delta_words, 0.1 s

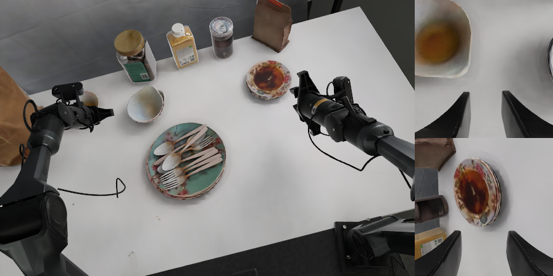R 148 703 438, -26 66 70, 23 75 -62, 40. L -424 727 437, -7 86 51, 99 1 12, 25. Camera 838, -11 90 43, 99 12 0

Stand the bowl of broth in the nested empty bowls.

R right 0 tipaway 0 open 1 L left 34 down 3 near 2 ccw 24 tipright 19 open 1
